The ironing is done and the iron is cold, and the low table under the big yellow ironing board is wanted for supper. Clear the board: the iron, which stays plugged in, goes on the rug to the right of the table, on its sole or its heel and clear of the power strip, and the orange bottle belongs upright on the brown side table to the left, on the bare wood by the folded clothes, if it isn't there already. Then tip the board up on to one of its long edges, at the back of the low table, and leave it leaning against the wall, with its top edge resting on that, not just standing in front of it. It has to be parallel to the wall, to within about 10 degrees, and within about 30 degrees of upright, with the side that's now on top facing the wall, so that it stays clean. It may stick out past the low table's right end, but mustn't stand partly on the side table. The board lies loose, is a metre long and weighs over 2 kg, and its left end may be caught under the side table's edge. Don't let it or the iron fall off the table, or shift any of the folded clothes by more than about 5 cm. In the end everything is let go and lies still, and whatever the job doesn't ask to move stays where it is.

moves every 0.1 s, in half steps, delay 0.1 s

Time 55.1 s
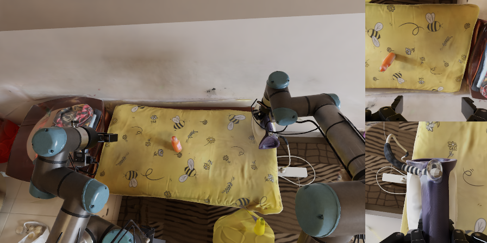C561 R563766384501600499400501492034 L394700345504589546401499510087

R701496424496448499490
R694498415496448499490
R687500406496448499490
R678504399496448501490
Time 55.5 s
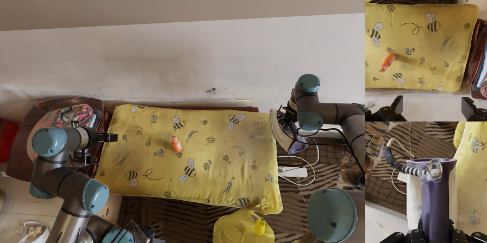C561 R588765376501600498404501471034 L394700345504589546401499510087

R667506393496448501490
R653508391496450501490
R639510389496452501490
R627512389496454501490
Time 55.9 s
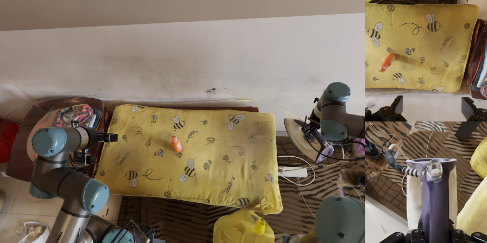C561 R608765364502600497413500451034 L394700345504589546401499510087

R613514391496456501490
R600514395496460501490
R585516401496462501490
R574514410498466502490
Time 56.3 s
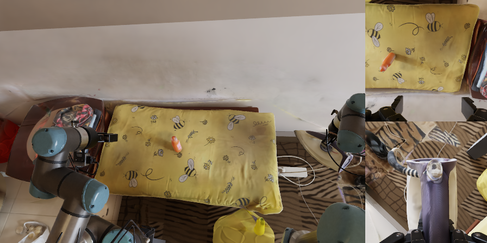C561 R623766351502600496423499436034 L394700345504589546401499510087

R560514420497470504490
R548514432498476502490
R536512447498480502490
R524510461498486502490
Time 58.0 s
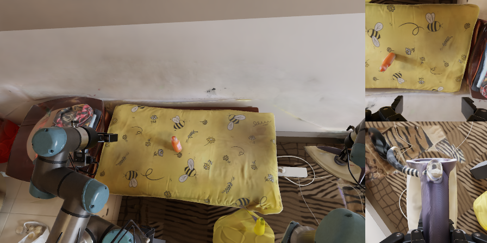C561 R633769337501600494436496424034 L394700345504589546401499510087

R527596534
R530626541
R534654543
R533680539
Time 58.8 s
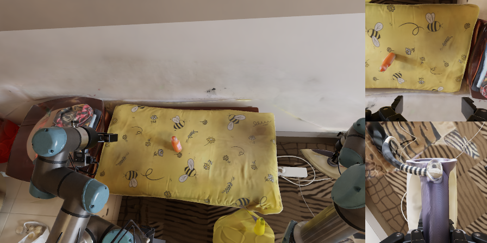C561 R640803345501600494436496424034 L394700345504589546401499510087

R494756475
R480756455
R467752437
R453742418
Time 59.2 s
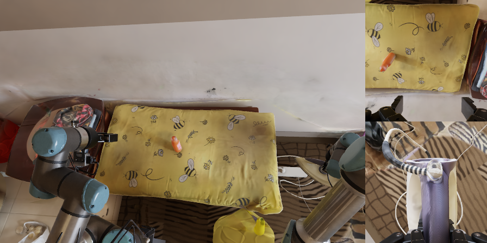C561 R640834343501600494436496424034 L394700345504589546401499510087

R443728405
R433710391
R424690382
R419668375
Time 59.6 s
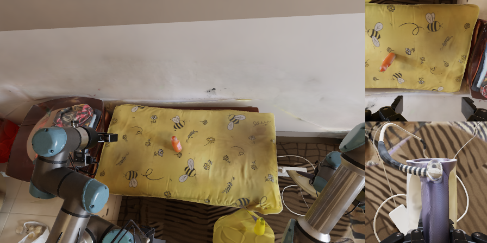C561 R633862333501600495436496424034 L394700345504589546401499510087

R417646373
R417624375
R419602379
R423584388
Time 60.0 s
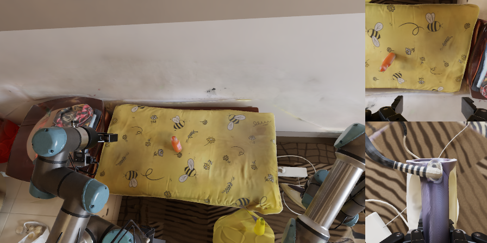C561 R624881318501600495436496424034 L394700345504589546401499510087

R432566399
R442550413
R453536431
R465524448
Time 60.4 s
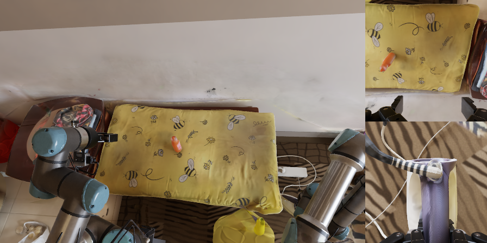C561 R615890305501600495436497424034 L394700345504589546401499510087

R478514469
R486508482
R493504491
R497502495
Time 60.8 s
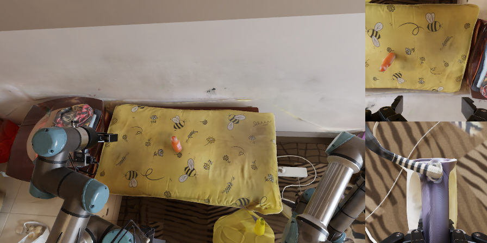C561 R612892301501600495436497424034 L394700345504589546401499510087

hold
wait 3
R489502494500502500490
R479504489500506500490
R470508484500510500490
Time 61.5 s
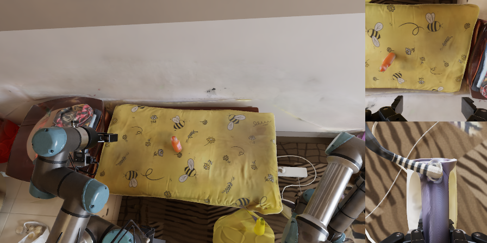C561 R612892300501600495435497424034 L394700345504589546401499510087

R464510481500512500490
R470508486500510500490
R472508486500508500490
R472508486500508500490
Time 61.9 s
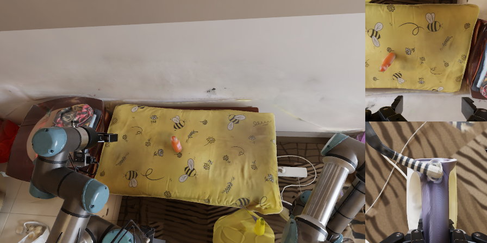C561 R608893298501600495432497427034 L394700345504589546401499510087

R472508486500508500490
R472508486500508500490
R474506486500508500490
R475506488500508500490
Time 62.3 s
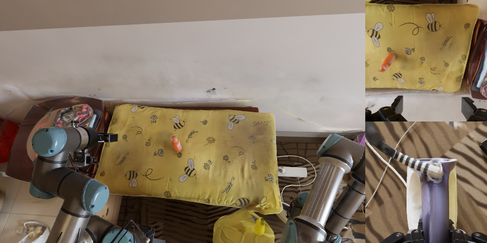C561 R605894296501600494430497429034 L394700345504589546401499510087

R479504491500508500490
R481504491502506500490
R483504491
R485504492500506500490
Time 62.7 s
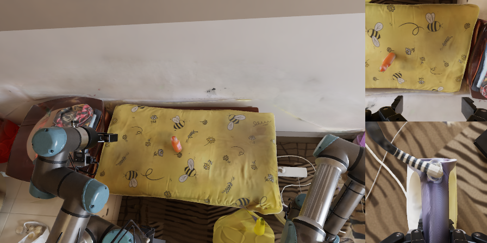C561 R602895295501600495428497431034 L394700345504589546401499510087

R485504494
R487504494
R487504494
R489504494500504500490
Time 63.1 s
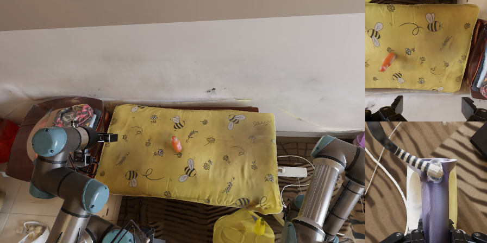C561 R600895294501600495426497433034 L394700345504589546401499510087

R490504497
R490502497
R492502497
R492502497500502500490
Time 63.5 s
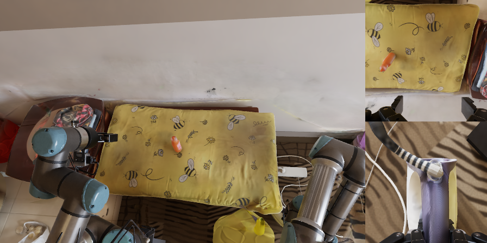C561 R599896293501600494425497433034 L394700345504589546401499510087

R492502497
R492502497500504500490
R492502497
R492502497
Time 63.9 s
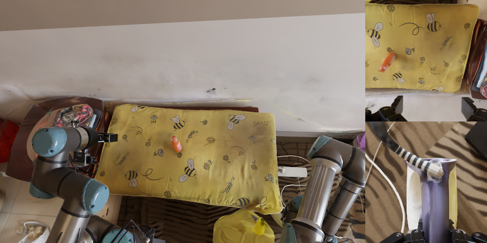C561 R598896293501600494425497434034 L394700345504589546401499510087

R492502499
R492502499
R492502499502502500490
R494502499
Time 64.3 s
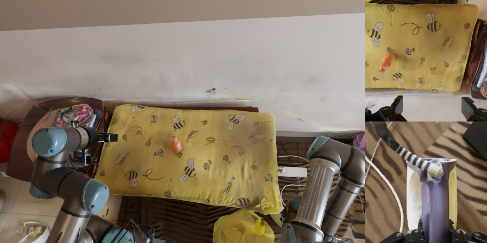C561 R597896292501600494424497435034 L394700345504589546401499510087

R496502499
hold
hold
hold
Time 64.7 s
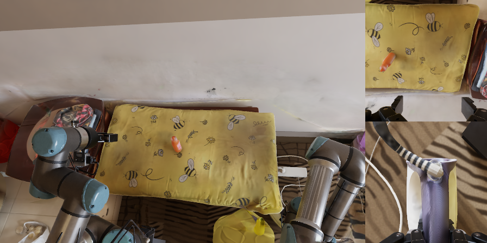C561 R597896292501600495424497435034 L394700345504589546401499510087

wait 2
R500510500
R500518500
R500524500
R500526500
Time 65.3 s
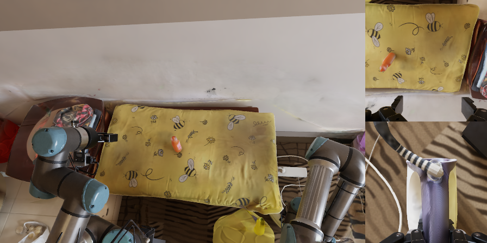C561 R596897292501600495424497435034 L394700345504589546401499510087

R500524500
R500520500
R500514500498500500540
R500508500498500500540
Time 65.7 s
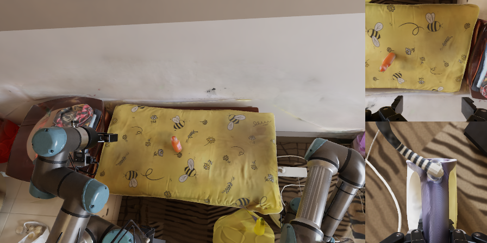C561 R597900292501600495424498436034 L394700345504589546401499510087

R500506500498500500540
R500502498498500500540
R502502500500500500540
R502500500500500500536
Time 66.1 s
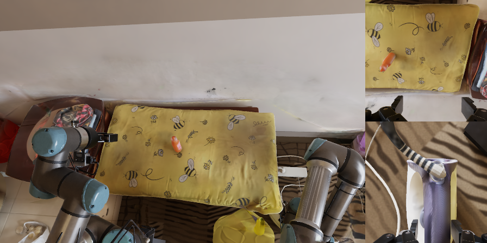C561 R596901292501600495424497436061 L394700345504589546401499510087

R502500500500500500519
R502500500500500500515
R500500500500500500514
R500500500500500500507
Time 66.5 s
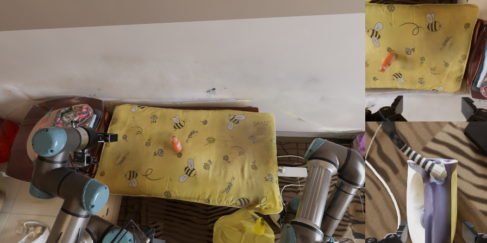C561 R597901292501600495424497436085 L394700345504589546401499510087

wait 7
R500488500
R500476500
R500464500
R500464500
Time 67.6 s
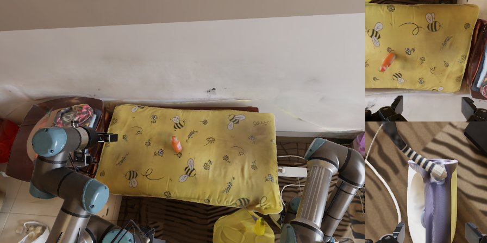C561 R597900292501600495424497436088 L394700345504589546401499510087

R500462500
R500458500
R500456498
R500462498
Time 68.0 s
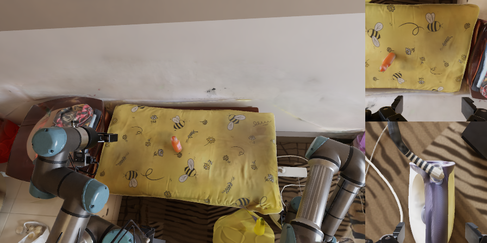C561 R597895292501600495424497436088 L394700345504589546401499510087

R504462501
R510462503
R515460506
R513466506
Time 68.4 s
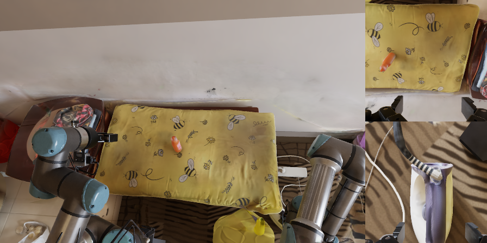C561 R597891293501600495424497436088 L394700345504589546401499510087

R519468507
R523470507
R529470510
R525476510
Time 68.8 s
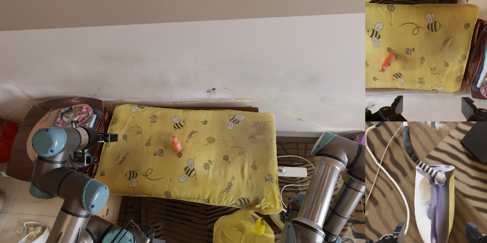C561 R599887294501600495424497436088 L394700345504589546401499510087

R519482507
R512490504
R506494501
R502496498
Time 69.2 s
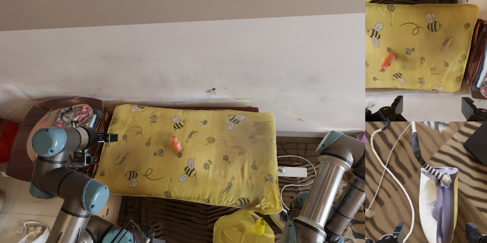C561 R602884295501600495424497436088 L394700345504589546401499510087

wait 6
R500502500
R498506500499500504500
R494510501497500506500
R488514502497500510500
R481518503494500513500
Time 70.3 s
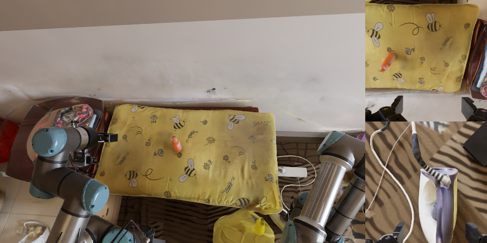C561 R602884294500600494424496436088 L394700345504589546401499510087

R479522505491500517500
R473524506491500523500
R469526508488500527500
R464526509487502531500
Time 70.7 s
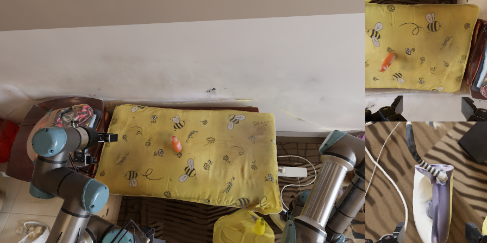C561 R599887295493599491424488436088 L394700345504589546401499510087

R462524511487502532500
R458520512485504536500
R455516516484504538500
R455508520484506542500
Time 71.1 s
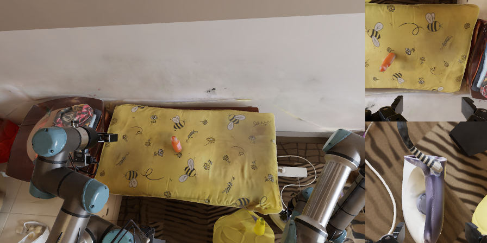C561 R595890295479597485426475438088 L394700345504589546401499510087

R454500524484508544500
R454492528483510546500
R455480532483510548500
R456470536483512550500
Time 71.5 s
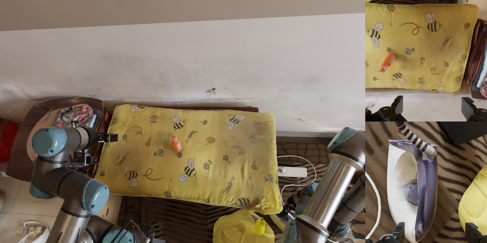C561 R589890298462590479431457442088 L394700345504589546401499510087

R457456542482514552500
R461444547482516552500
R466432554482518554500
R471418558482520552500
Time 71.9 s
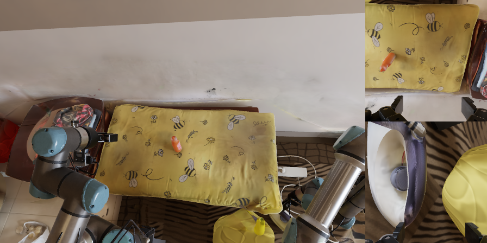C561 R583886302442578475439439450088 L394700345504589546401499510087

R476406565480522552500
R482396570480524552500
R489386575480526552500
R494376580483528550500
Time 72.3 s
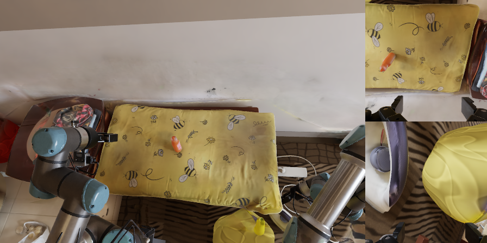C561 R580876309425561475451423460088 L394700345504589546401499510087

R502368585483530548500
R507362588483530546500
R515358589482530544500
R521356590482530542500
